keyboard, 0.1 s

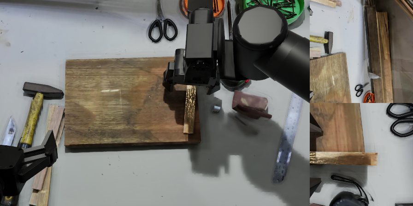R 75 755 306, 0 100 1, 100 0 -8, 72. L -220 605 173, 8 59 80, 100 0 -10, 107. Camera 796, 0 94 34, 100 0 0

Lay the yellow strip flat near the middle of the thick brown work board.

R> f1 x1
